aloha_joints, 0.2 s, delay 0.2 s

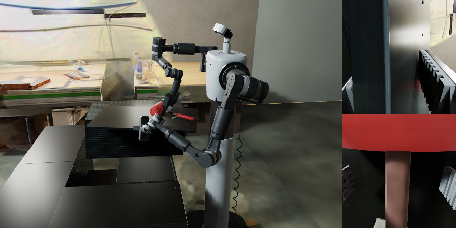R joints 3 94 -8 -100 79 97 138, 351 -122 353, 28 -20 -94, -56 -83 1, 80. L joints -106 -85 126 -102 -61 58 -36, 526 38 309, 15 -93 -34, -8 -36 93, 34. Camera 534 1775 1031, -10 -93 -34, -99 11 0
[-1.857, -1.481, 2.203, -1.777, -1.071, 1.005, -0.630, 0.42, 0.053, 1.649, -0.133, -1.748, 1.370, 1.697, 2.403, 1.00]

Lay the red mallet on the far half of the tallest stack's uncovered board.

[-1.857, -1.481, 2.203, -1.777, -1.071, 1.005, -0.630, 0.00, 0.050, 1.636, -0.138, -1.739, 1.362, 1.690, 2.390, 0.55]
